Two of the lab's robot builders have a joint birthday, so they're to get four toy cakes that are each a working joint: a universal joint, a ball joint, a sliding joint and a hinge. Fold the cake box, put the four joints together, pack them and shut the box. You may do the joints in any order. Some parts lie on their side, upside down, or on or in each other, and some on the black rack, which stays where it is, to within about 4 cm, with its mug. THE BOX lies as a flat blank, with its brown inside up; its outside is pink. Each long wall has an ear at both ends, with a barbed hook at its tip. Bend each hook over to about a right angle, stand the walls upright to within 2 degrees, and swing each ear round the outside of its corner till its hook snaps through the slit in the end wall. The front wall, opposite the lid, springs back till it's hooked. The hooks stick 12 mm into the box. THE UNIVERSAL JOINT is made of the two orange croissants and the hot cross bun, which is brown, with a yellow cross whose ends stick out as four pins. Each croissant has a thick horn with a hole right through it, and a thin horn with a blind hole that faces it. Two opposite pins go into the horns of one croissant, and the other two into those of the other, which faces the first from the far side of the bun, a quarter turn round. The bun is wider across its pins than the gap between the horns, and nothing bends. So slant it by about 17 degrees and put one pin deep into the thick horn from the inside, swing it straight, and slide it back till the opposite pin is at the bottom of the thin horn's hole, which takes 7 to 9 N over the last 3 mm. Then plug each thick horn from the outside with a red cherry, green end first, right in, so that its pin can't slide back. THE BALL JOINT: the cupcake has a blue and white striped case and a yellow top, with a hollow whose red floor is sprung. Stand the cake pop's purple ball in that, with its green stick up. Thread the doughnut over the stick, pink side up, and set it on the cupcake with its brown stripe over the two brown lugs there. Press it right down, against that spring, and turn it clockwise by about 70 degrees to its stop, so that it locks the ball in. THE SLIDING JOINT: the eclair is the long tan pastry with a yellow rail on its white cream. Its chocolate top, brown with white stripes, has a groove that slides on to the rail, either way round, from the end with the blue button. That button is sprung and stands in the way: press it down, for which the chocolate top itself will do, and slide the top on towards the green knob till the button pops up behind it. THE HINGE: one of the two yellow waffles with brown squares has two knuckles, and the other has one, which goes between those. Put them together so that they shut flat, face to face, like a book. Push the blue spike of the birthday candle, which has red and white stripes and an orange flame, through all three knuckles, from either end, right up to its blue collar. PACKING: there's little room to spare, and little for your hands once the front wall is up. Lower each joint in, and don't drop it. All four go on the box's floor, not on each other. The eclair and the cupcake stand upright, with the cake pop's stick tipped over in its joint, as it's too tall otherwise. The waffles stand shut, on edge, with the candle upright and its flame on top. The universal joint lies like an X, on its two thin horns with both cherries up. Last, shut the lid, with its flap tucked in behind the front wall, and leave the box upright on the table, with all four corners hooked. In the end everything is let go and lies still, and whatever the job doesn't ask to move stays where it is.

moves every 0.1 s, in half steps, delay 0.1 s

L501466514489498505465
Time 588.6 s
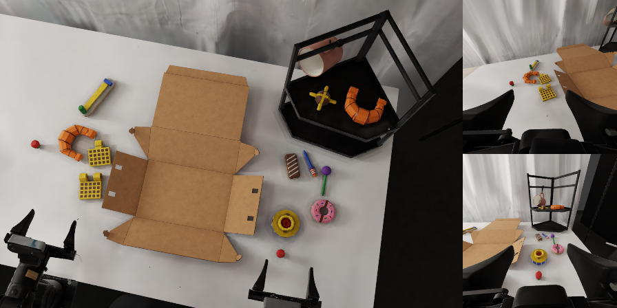C574 R534771264517517597599498483100 L391778292517532593596516476100

L501432528481498510465
L505406551475500514479
L508402565473500513500
L510418581468502515500
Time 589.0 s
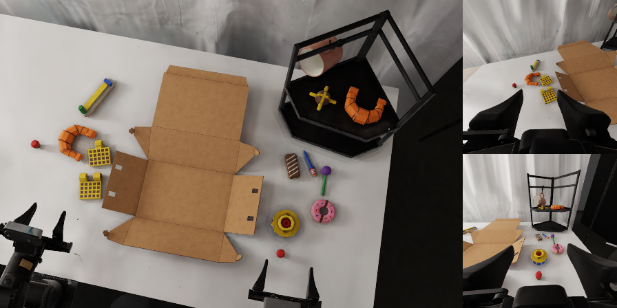C574 R534771264517517597599498483100 L392765298515545588595519475066

L509432593466504515500
L507454595471504511500
L507470591473504507500
L508480587475504506500
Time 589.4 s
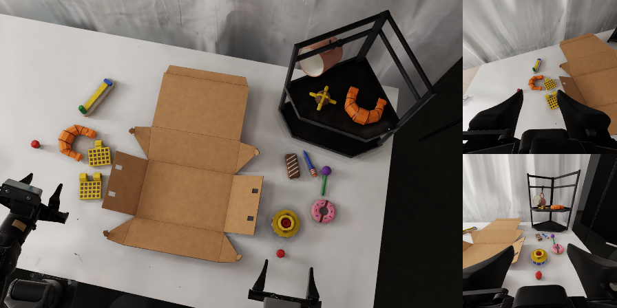C574 R534771264517517597599498483100 L393756313511560579592523469066

L506490587478504504500
L506498587478506504500
L505504589480506502500
L504504563484504500500
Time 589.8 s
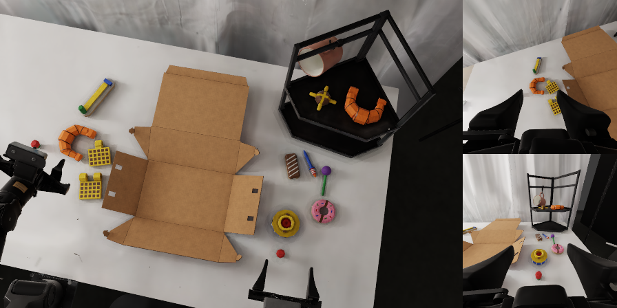C574 R534771264517517597599498483100 L393756328511571570591522463066

L502510560486504501500
L501516568484504500500
L500524582482504500500
L500518560486504499500
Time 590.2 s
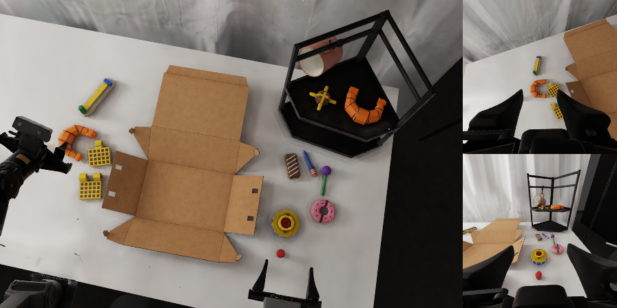C574 R534771264517517597599498483100 L393758339512577563589520459066

L501524556486504499500
L500532562486504499500
L499540574484506500500
L499532554486504499500
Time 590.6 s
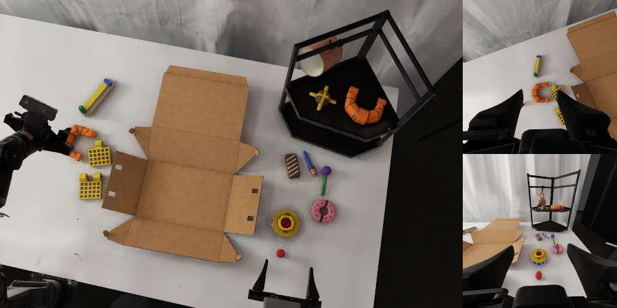C574 R534771264517517597599498483100 L393763349512582557588517456066

L497536550486504499500
L497542554486506497500
L496554564484506496500
L498542546488504497500
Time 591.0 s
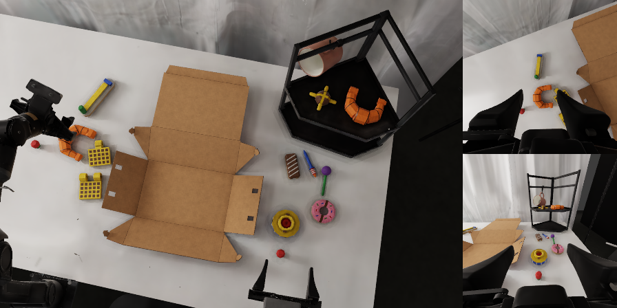C574 R534771264517517597599498483100 L392770358514586550587514452066

L498546542488504497500
L498552544486506497500
L495562552484506496500
L497550536486504497500
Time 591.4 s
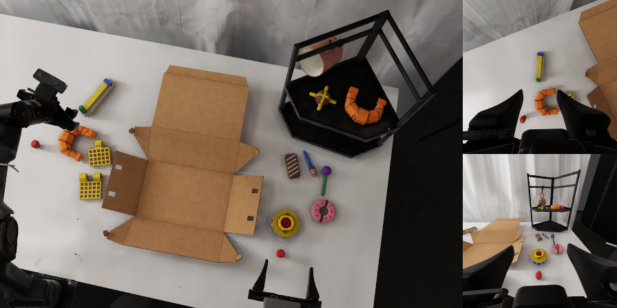C574 R534771264517517597599498483100 L391779366515589543585510449066

L497554530488504497500
L499560532486506497500
L499566534486506497500
L499556526488504497500
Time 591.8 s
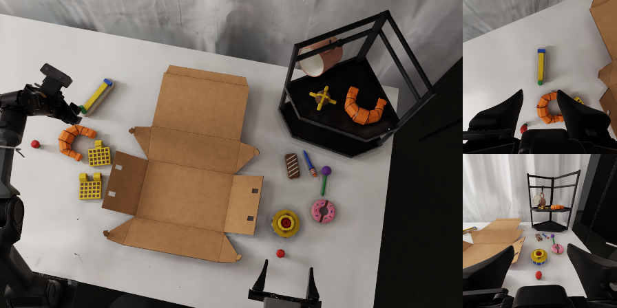C574 R534771264517517597599498483100 L390789371517592535584506446066

L502548516490502497500
L505540513494502495500
L507534511494502495500
L509530511
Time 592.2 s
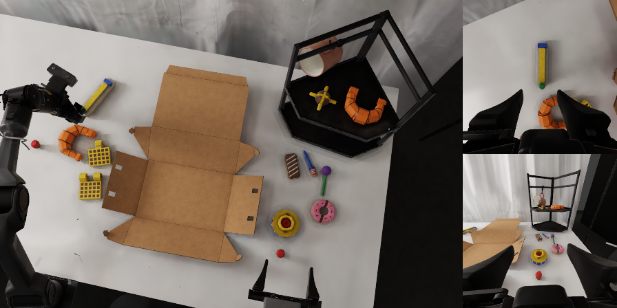C574 R534771264517517597599498483100 L389797373518594530583502444066

L507524511
L507520509
L507518511500500498500
L509518511
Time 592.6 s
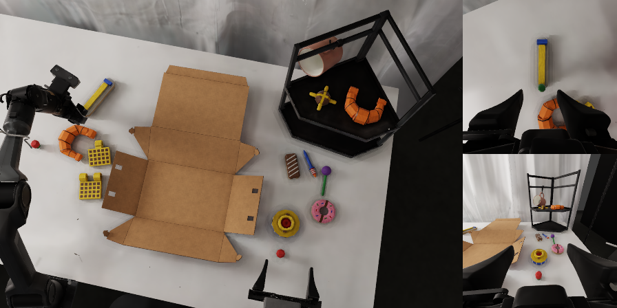C574 R534771264517517597599498483100 L389801373518594529583501444066

L509518511498500498500
L509514511
L509508509
L508502505
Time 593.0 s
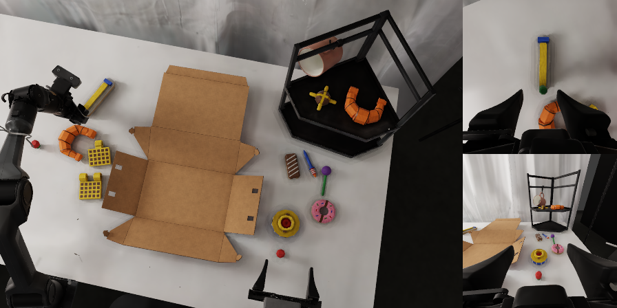C574 R534771264517517597599498483100 L389803374518594528583501444066

L507500507
L507500507
L508500505
L508500505
L508500505
L508500505
L508500505
L508500505
L508500505
L506500505
L504500502
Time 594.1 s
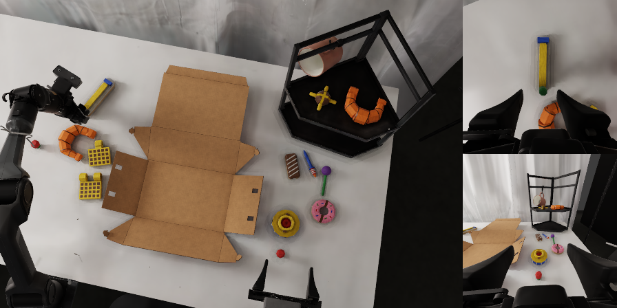C574 R534771264517517597599498483100 L390803374518594528583500444066

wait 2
L509518507
L513532509
L517538512
L513534507
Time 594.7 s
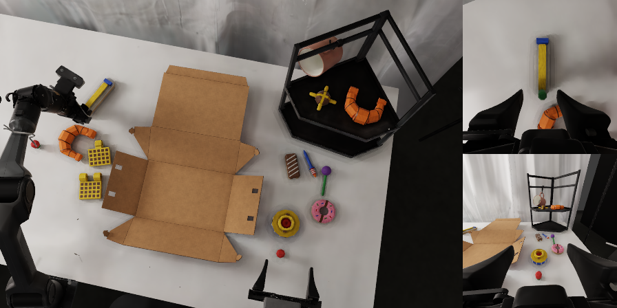C574 R534771264517517597599498483100 L392807376519594528583501444066

L509528507
L505524507
L506522505
L504514504
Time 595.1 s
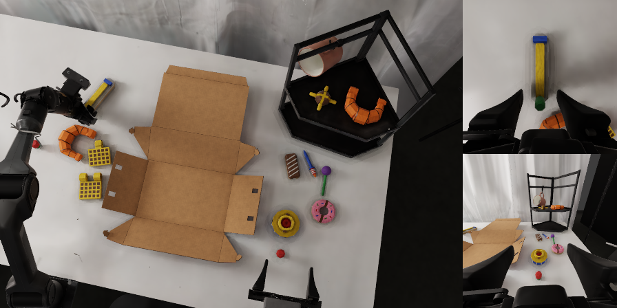C574 R534771264517517597599498483100 L393811376519594528582500443066

L504512504
L504512504
L503514506
L503514506
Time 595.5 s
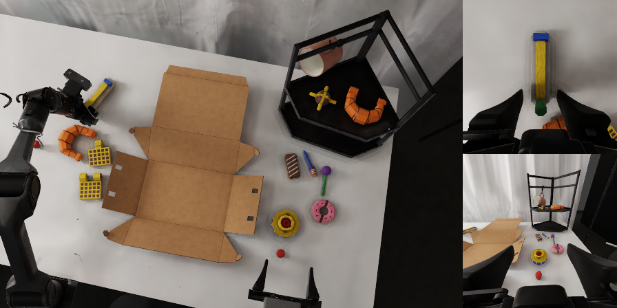C574 R534771264517517597599498483100 L393814377519594528583500444066

L503508506
L502502504
hold
hold
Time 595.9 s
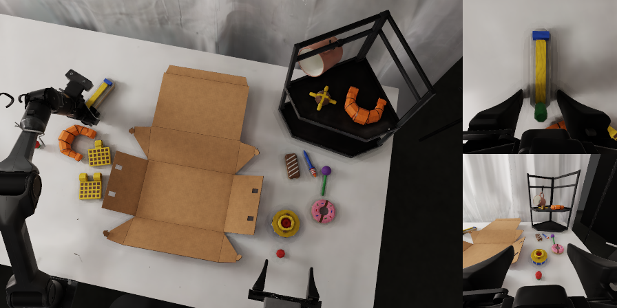C574 R534771264517517597599498483100 L393815377519594527583500444066

hold
L502498502502500498460
L502498502502500498460
L500500500502500500460
L500500498500500500467
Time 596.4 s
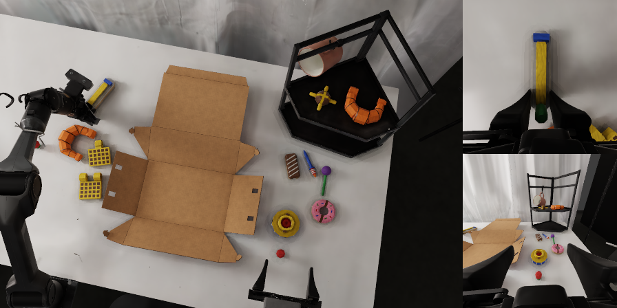C574 R534771264517517597599498483100 L394815378519594529583500444034

L500500498500500500467
L500500498500502500467
hold
hold
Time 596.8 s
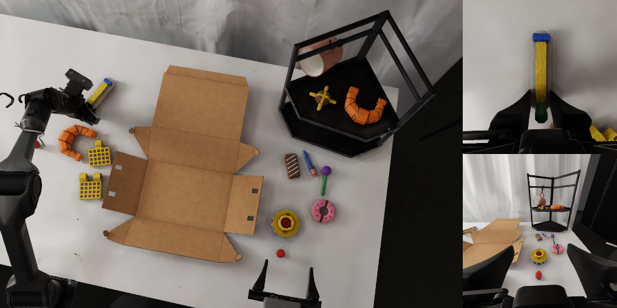C574 R534771264517517597599498483100 L394815378519594529583500444034

hold
hold
hold
hold
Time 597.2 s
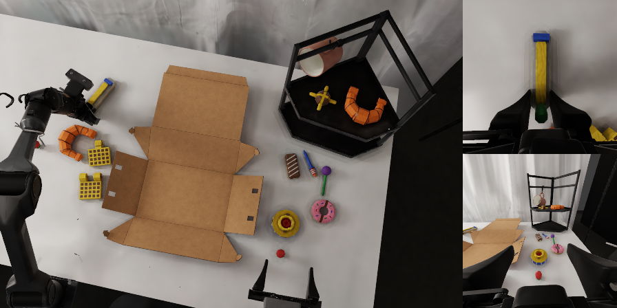C574 R534771264517517597599498483100 L394815378519594529582500443034

hold
L498472496
L498444496
L516416502506508501490
L531394511514516503490
L550406503518528506490
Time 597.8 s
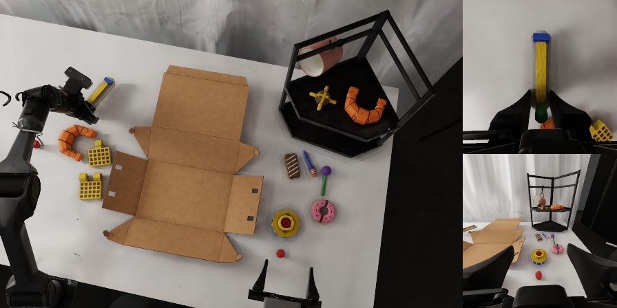C574 R534771264517517597599498483100 L396807378521593529581500441034

L566428486513538507490
L552456483507532507490
L555472471504532504490
L562478462504536504490
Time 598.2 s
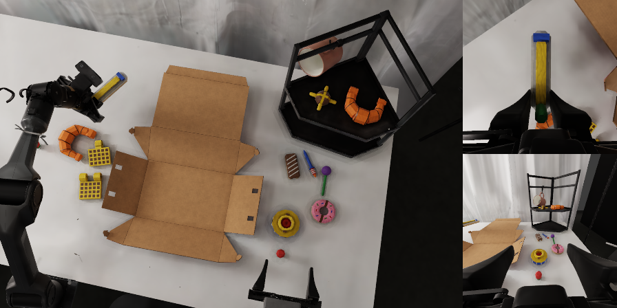C574 R534771264517517597599498483100 L406798376524592531568507427034

L545480468502528504490
L552480463502532504490
L559482455502534504490
L546484462502528502490
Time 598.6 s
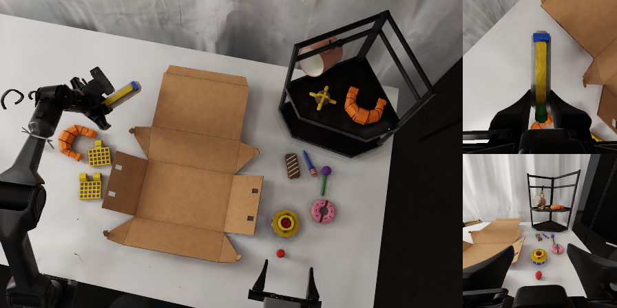C574 R534771264517517597599498483100 L414797371527592527554509416034

L548486456500532502490
L555486449500536502490
L542488456500528502490
L545488450500532504490
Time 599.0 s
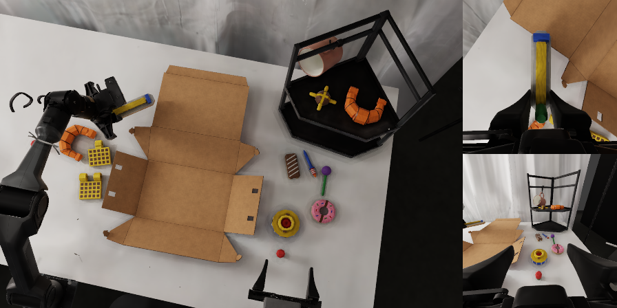C574 R534771264517517597599498483100 L422796364530593523537510408034

L552488443500536504490
L539488454500528502490
L541490446500532502490
L546492438500536502490
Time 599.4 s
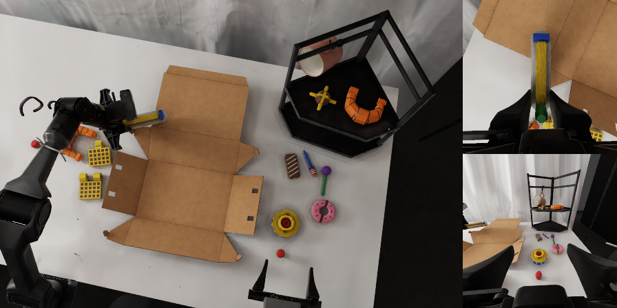C574 R534771264517517597599498483100 L430795357532593518521511403034

L533494449498528502490
L538494443498532502490
L541494434498536502490
L529494447498530502490
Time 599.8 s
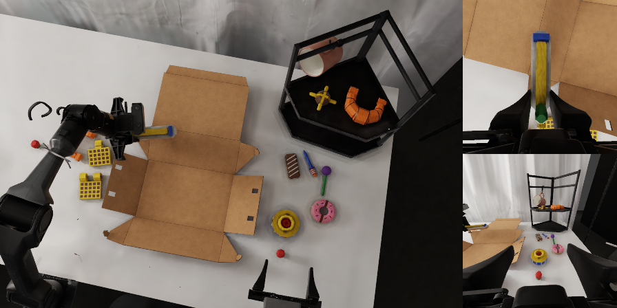C574 R534771264517517597599498483100 L436795349534593512504511401034

L532496439498532502490
L533500431496536502490
L526500440496528500490
L526502434496532500490
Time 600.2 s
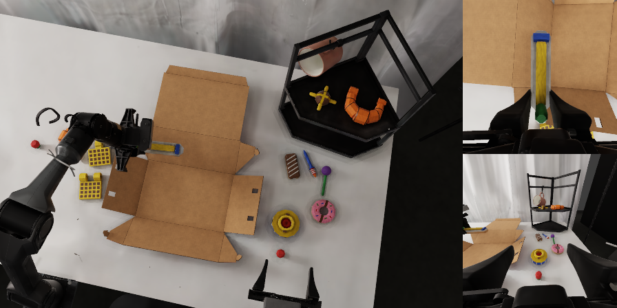C574 R534771264517517597599498483100 L441796340535594505485511402034

L525506426494534501490
L520504438494530501490
L515512433492528503490
L506518434490524503490
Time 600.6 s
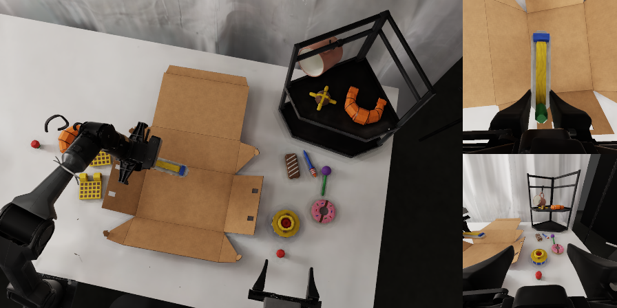C574 R534771264517517597599498483100 L445797330534594497469509405034

L502522436488522503490
L501520444488520503490
L500520462492512503490
L498520476494506501490
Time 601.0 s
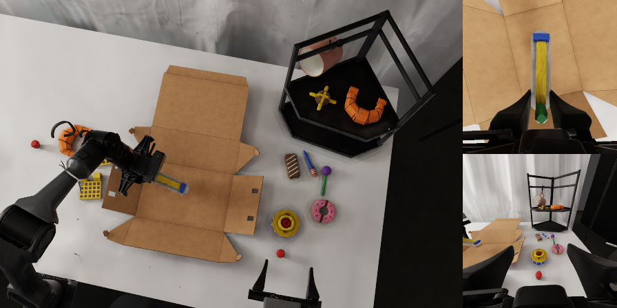C574 R534771264517517597599498483100 L445802322532594489459503409034

L497522486
L499522492
L499522494
L499524494
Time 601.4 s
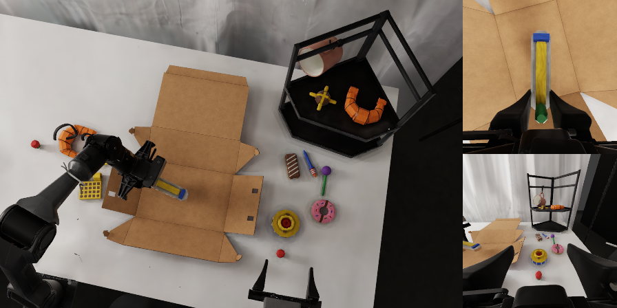C574 R534771264517517597599498483100 L445804321532594488458503409034

L499524494496500502490
L499524492
L499518492
L499512494
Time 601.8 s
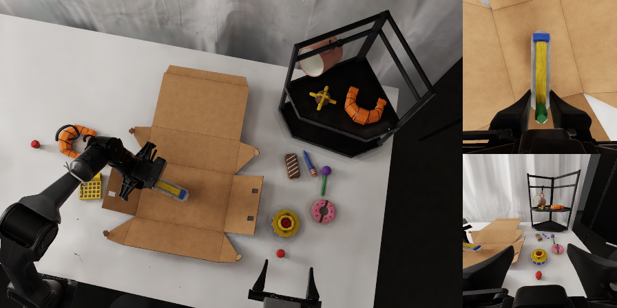C574 R534771264517517597599498483100 L445807320532594488459502409034

L499508494
L499506494
L499506494
L499506494
L499506494
L499506494
L498504496
L498502496
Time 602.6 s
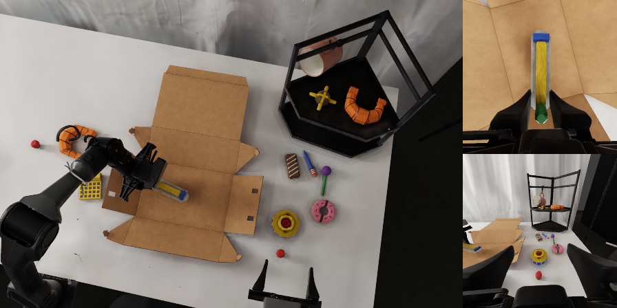C574 R534771264517517597599498483100 L445808320532594487459502409034

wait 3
L500512496
L503520494496500498490
L505524494
L504522498
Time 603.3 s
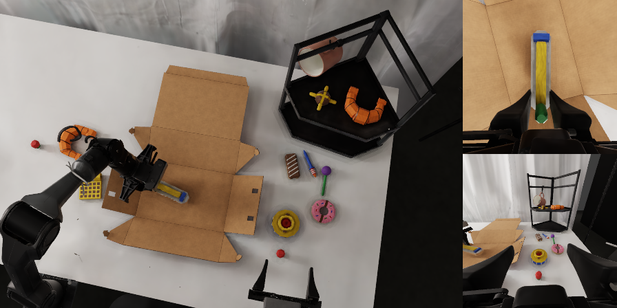C574 R534771264517517597599498483100 L445810319532594485458500409034

L504516500
L502516502
L502518502
L502518502
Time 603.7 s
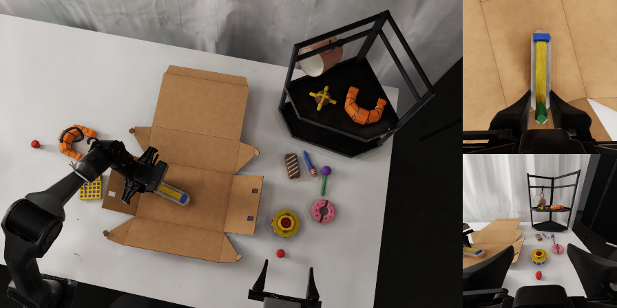C574 R534771264517517597599498483100 L446813319533593485459500409034

L502514502
L500508502
L500504502
L500504502
